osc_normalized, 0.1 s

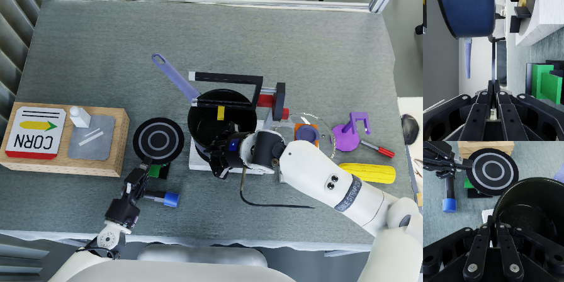R 403 -22 185, 27 53 -80, 96 -24 16, 8. L 387 136 120, 95 -32 -2, -2 1 -100, 5. Camera 122 -36 988, 36 1 -93, 4 -100 0

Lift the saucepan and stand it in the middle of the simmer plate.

[-0.002, 0.000, -0.004, 0.000, 0.000, 0.000, 1.00, 0.000, 0.000, 0.000, 0.000, 0.000, 0.000, 1.00]
